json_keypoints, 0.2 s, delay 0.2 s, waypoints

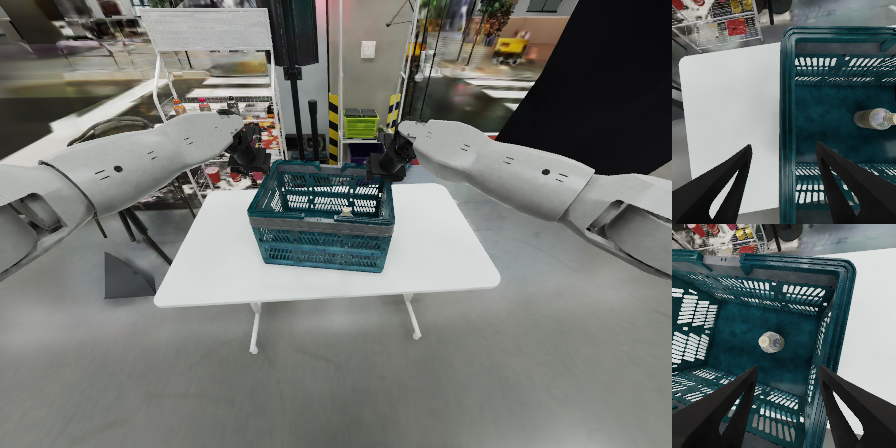R 796 -73 294, 48 20 -85, 11 -98 -17, 64. L 822 307 301, 47 -5 -88, -10 -100 0, 68. Base. Camera 157 58 715, 72 0 -70, 0 -100 0
{"right": {"points": [738.3, -98.0, 396.6, 791.1, -32.4, 301.4, 800.4, -114.6, 286.9]}, "left": {"points": [766.2, 313.3, 407.2, 818.3, 263.7, 301.5, 826.6, 351.2, 301.1]}, "base": [0.0, 0.0, 0.000]}

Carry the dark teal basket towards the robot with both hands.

{"right": {"points": [732.4, -131.6, 394.8, 787.2, -66.1, 300.3, 793.3, -149.6, 284.4]}, "left": {"points": [766.9, 312.6, 403.2, 819.1, 263.2, 297.6, 827.4, 350.3, 297.3]}}
